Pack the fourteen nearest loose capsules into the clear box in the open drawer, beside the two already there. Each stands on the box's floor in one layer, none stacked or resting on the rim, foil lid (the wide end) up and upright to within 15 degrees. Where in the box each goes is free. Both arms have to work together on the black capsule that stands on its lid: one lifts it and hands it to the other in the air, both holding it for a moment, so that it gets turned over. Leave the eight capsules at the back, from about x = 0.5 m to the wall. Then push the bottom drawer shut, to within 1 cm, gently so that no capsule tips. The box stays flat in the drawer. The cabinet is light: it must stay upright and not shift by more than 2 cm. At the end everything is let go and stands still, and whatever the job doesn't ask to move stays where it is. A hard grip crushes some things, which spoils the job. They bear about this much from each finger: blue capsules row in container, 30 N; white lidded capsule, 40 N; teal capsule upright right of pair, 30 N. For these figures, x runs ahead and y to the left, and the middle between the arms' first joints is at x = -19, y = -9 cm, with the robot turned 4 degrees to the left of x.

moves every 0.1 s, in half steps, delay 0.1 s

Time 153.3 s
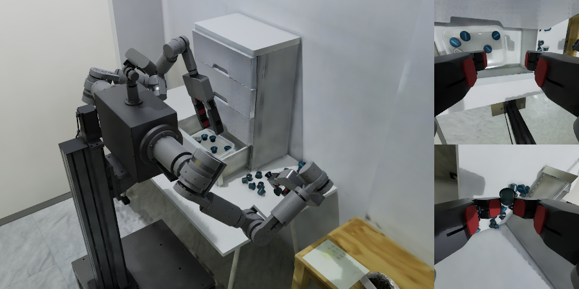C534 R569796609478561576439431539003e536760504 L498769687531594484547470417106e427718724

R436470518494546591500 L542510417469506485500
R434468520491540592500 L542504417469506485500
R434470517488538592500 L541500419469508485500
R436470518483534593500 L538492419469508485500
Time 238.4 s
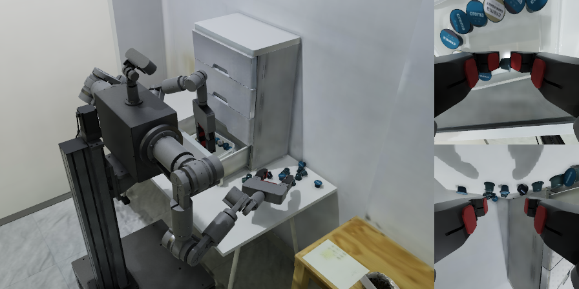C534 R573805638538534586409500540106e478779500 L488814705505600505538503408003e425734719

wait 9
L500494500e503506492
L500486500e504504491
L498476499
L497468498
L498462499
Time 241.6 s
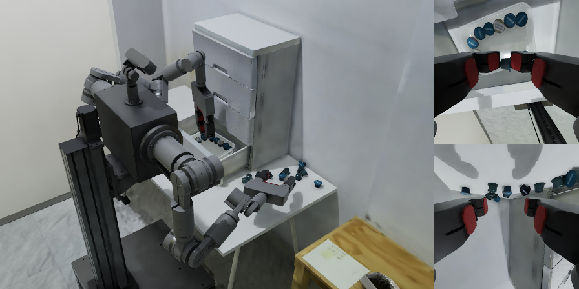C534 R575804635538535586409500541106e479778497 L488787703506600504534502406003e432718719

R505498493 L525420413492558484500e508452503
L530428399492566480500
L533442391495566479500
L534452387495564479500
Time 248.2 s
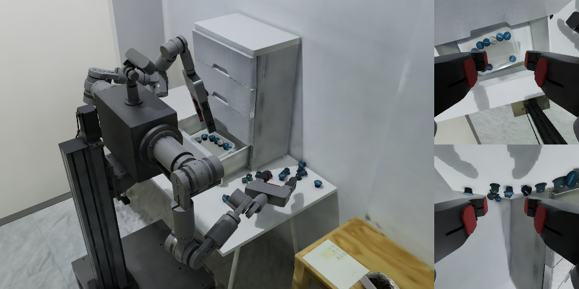C534 R576804633538535586409500541106e480778496 L488767702521597509543499409106e431708722

L485502546503470502500
L492502521502486501500
L498500506
hold
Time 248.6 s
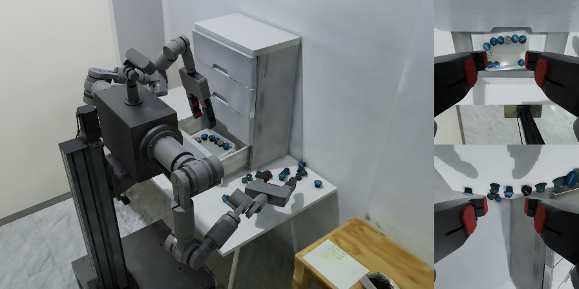C534 R576804633538535586409500541106e481778496 L486767707519597513554501416106e430708723

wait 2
R500498500490494493500
R499498502480490486500
R500492503460478467500
R498488503440466453500
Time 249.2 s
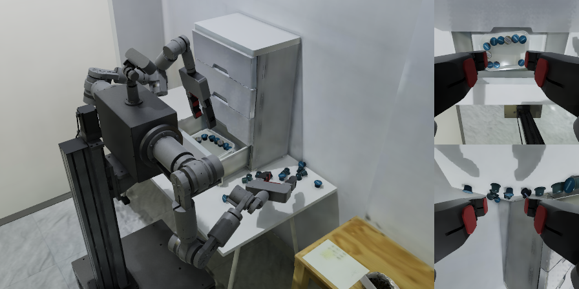C534 R575804634536541584407511534106e488778498 L486767707519597513554501416106e430708723

R493482495431452446500
R485480490427444443500
R464482475427436448500
R447480465429430452500
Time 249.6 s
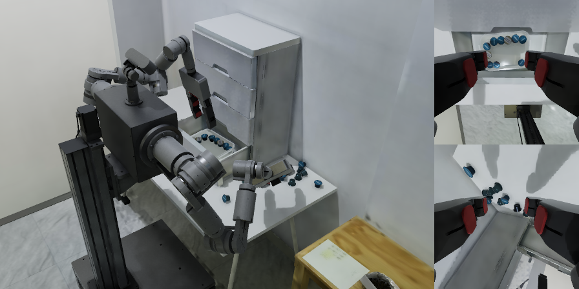C534 R571800632527571565419553476106e522766510 L486767707519597513554501416106e430708723

R423482453433422460500
R411482446434418465500e578398612
R401480439438414473500e548404615
R386480439442410481500
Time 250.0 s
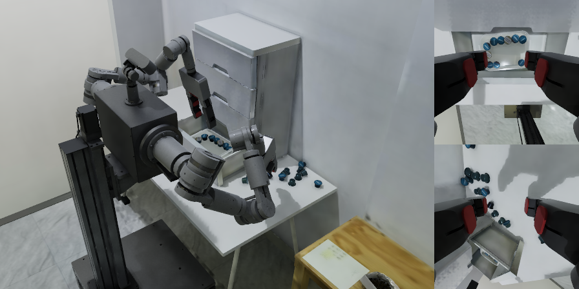C534 R553797621516591539467542416106e542746531 L486767707519597513554501416106e430708723

R383482437446406489500
R383482434447406495500
R392490448457416502500e475446587
R401500464465424505500e464464575
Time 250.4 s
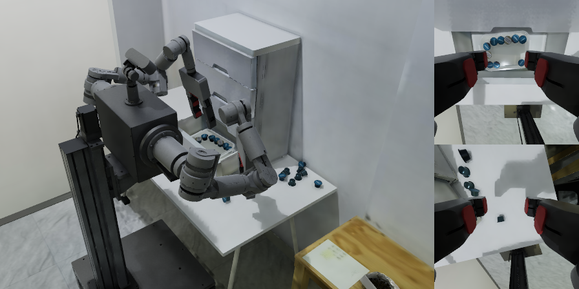C534 R529794609504599510531508405106e542731550 L486767707519597513554501416106e430708723

R422522496478452504500
R439538523488476504500
R456548538496492502500
R465550542
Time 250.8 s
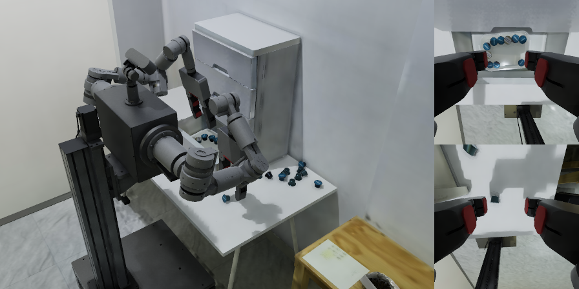C534 R516801611500600499552499414106e536729560 L486767707519597513554501416106e430708723

R477536533
R485522521
R494510508
hold
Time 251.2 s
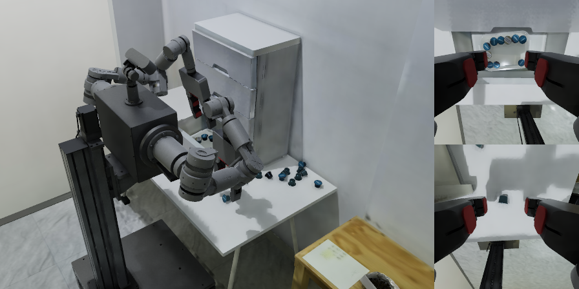C534 R513806615501600499552499414106e533731562 L486767707519597513554501416106e430708723

Re493508503
Re492508504
hold
hold
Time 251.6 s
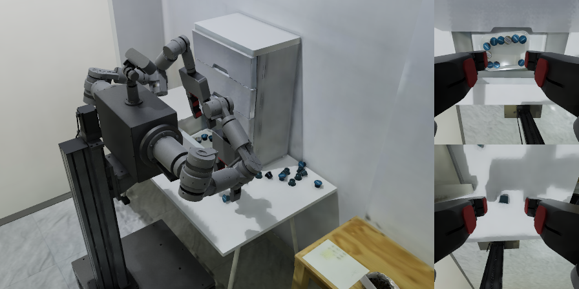C534 R512806616500600499552499414106e532732562 L486767707519597513554501416106e430708723

hold
R499504502502498497500
R496508502503496495500
R490520503506496492500
R489530505509494487500
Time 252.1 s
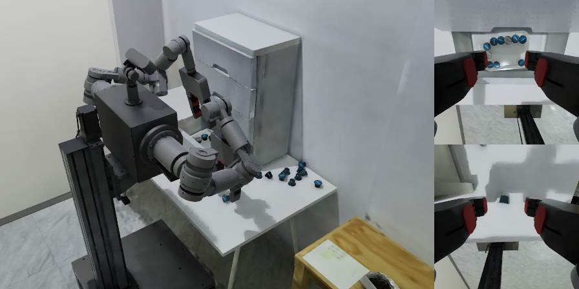C534 R512808616504600502554499416106e531734561 L486767707519597513554501416106e430708723

R492536504508494489500
R495538504506496492500
R499534502
R500530500
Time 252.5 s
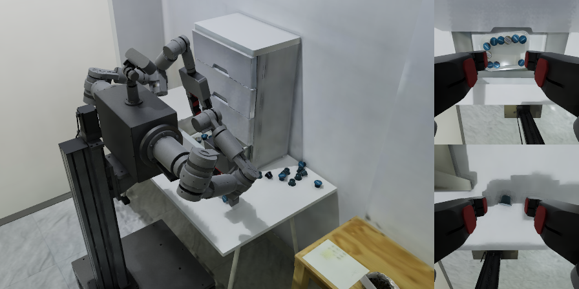C534 R510815617510599506557499418106e529739559 L486767707519597513554501416106e430708723

R502520501500500500495e489518495
R502514501500500500495e488516499
R500510500500500500495
R500506500500500500495
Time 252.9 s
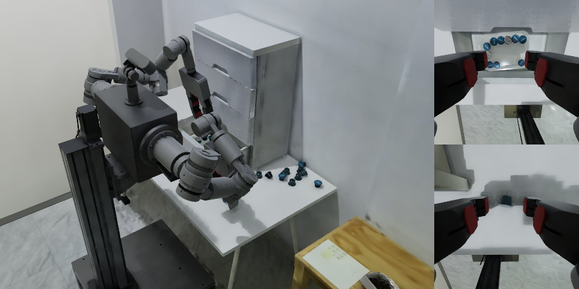C534 R510819617510599507556500417085e528742558 L486767707519597513554501416106e430708723

R500502500500500500495
R500500500500500500495
R502500501500500500495
R502502501500500500495
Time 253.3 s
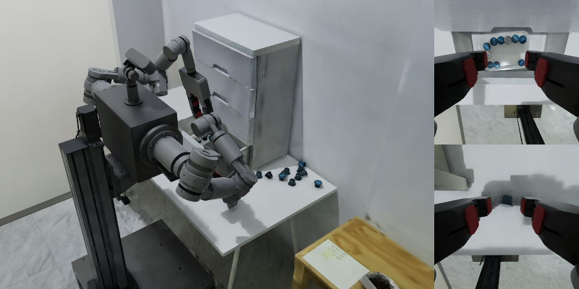C534 R510819617510599506557499418043e528743558 L486767707519597513554501416106e430708723

R500502500500500500495
R500502500500500500495
R500502500500500500495
R500502500500500500495
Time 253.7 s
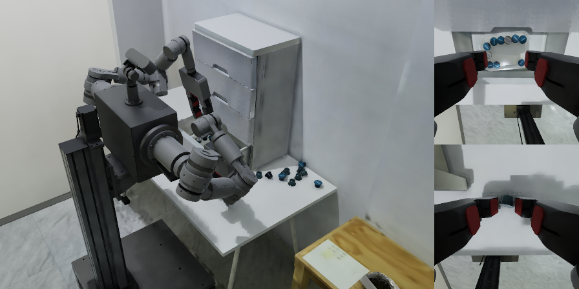C534 R510819617510599506557499418035e528743558 L486767707519597513554501416106e430708723

R500504500500500500495
R502504501500500500495
R500502503500500500495
R500504500500500500495
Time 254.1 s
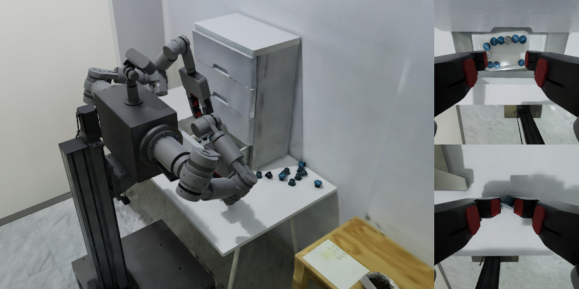C534 R511820617510599506557499418012e528743557 L486767707519597513554501416106e430708723

R500506500
R500508500
R500506500
R500506500500500500507
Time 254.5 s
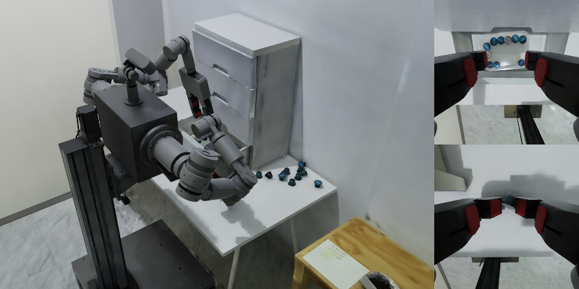C534 R511821617510599506557500418010e528744557 L486767707519597513554501416106e430708723

hold
hold
R500494500
R500488500
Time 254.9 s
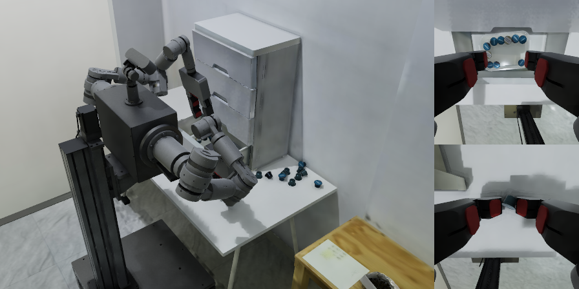C534 R511821617510599507557500418008e528743557 L486767707519597513554501416106e430708723

R498474499
R497460498
R497456498
R497456500
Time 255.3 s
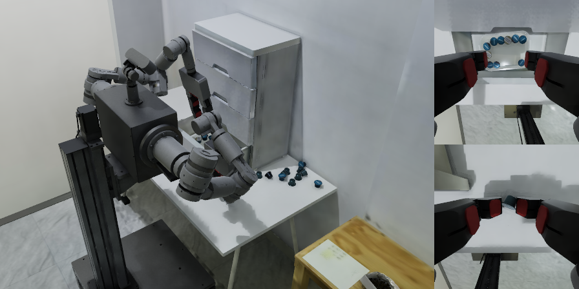C534 R510815617510599506557499418008e528741559 L486767707519597513554501416106e430708723

R497468500
R498480499
R500492500
R500498500
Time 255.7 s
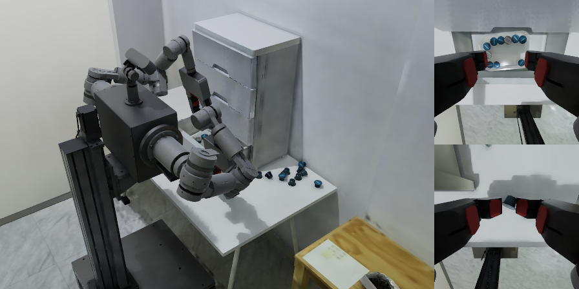C534 R510810617510599506557500418008e528738561 L486767707519597513554501416106e430708723

hold
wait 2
R503494495 L507502490497500500500
R508486489 L512504479494502498500
R526474467502506501500 L526506453489504495500
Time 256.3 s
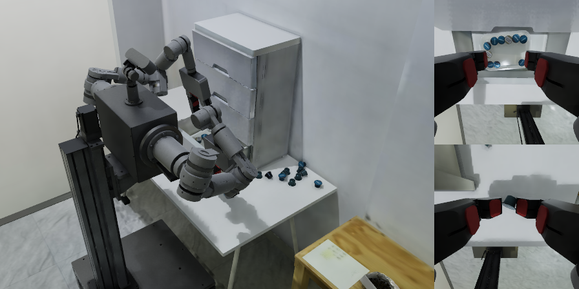C534 R510808616510599506557500418008e529738560 L487767707518598512555500416106e430708723

R541466449503510502500 L538506429484506491500
R556454456513532509500 L550510408478506489500
R559444473524554517500e559502431 L556512400475506490500
R555430502531576529500e555500429 L558510394476508488500
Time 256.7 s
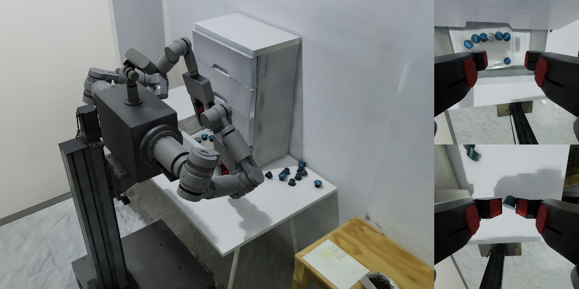C534 R520799608505599514537511408008e536739552 L497769689526597497550484415106e432712720

R547420524535590540500 L558510394476508488500
R546416532534596549500 L556502393476508488500
R548416532531594554500 L554494393476508488500
R544424534525586557500e524506446 L549482393478508489500
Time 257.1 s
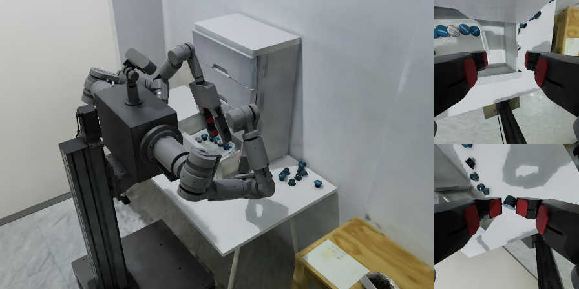C534 R531781614492592539464534413008e543741540 L509770667533592480543466416106e434718715

R538430537523578558500e522508445 L548476392480506491500
R521466542515556545500 L547476396481506492500e511496481
R504498550510536531500 L546480400481506492500e509496487
R486532551506518516500 L538494419485504494500
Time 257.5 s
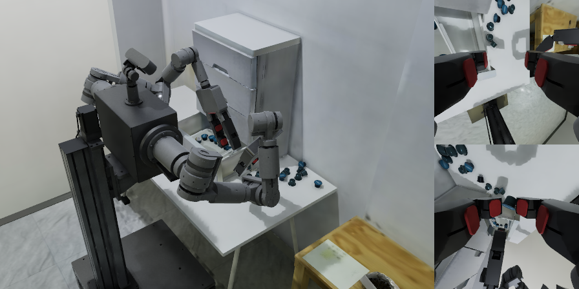C534 R535774622483582555422523441008e544744534 L519765646538586465537452421106e437720709

R479548551502506504500 L532506437489504495500
R480542535 L521514463
R487526522 L513516482e497494510
R495512511 L505510493e497488515
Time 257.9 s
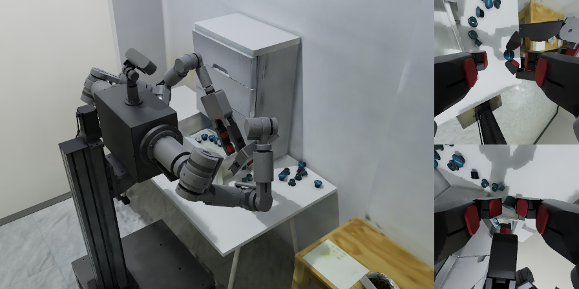C534 R532781630483581556420522444008e539750534 L523768636539583460533447422106e437721707

R498502503
hold
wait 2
L504506498
L509512494
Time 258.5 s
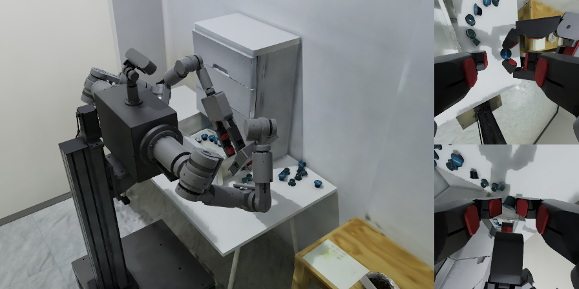C534 R532782630483581556420522444008e539751534 L524768636539583460534447422106e437720708

L518526488
L523538485
L526542481500500500495e503506492
L527542480500500500495e503504492
